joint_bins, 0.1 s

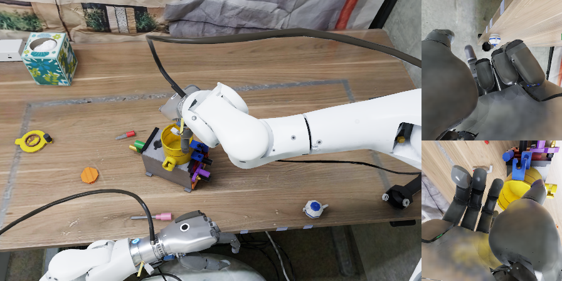R joints 24 -40 -99 -131 -34 -52 55, 493 22 193, -7 25 -97, 95 30 1, 82, tips -62 115 240, -59 220 238, -92 134 186, -105 129 163, -107 127 139. L joints 64 39 35 -99 53 -46 13, 236 -73 65, -7 -63 -77, 70 -58 41, 22, tips -70 145 218, -69 178 218, -36 153 135, -15 153 131, 1 157 123. Camera 23 -17 876, 55 -3 -84, -5 -100 0

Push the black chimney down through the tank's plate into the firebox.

124 113 142 123 145 143 116 194 128 128 128 128 128 128 128 128 128 128 128 128 128 128 128 128 128 128 128 128 128 128 62 128 128 128 128 128 128 128 128 128 128 128 128 128 128 128
